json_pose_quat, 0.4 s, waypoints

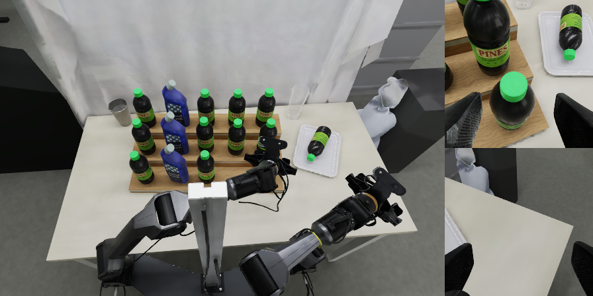R 110 -496 299, 42 -73 -54, -87 -49 -1, 86. L 275 -220 249, 67 -32 -67, -41 -91 2, 62. Camera -159 -22 976, 56 -4 -83, -6 -100 0
{"right": {"position": [0.110, -0.496, 0.299], "rotation": [0.240, 0.755, -0.445, 0.417], "gripper": 0.086}, "left": {"position": [0.275, -0.220, 0.249], "rotation": [0.095, 0.895, -0.188, 0.392], "gripper": 0.062}}

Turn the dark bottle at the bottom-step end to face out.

{"right": {"rotation": [0.241, 0.755, -0.445, 0.417], "gripper": 0.087}, "left": {"position": [0.308, -0.234, 0.213], "rotation": [0.086, 0.893, -0.191, 0.399]}}
